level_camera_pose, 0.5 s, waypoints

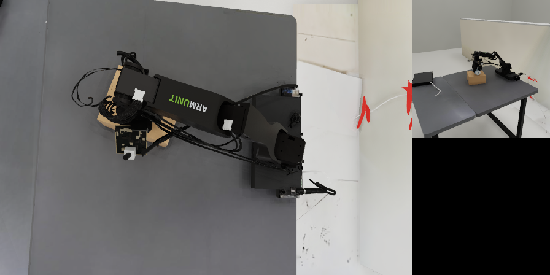R -40 340 70, 1 100 -1, -100 1 4, 20. Camera 416, 15 98 11, 99 -15 0
R490585268501600499400501504020

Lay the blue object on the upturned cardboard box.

R490587269500600499400500502000
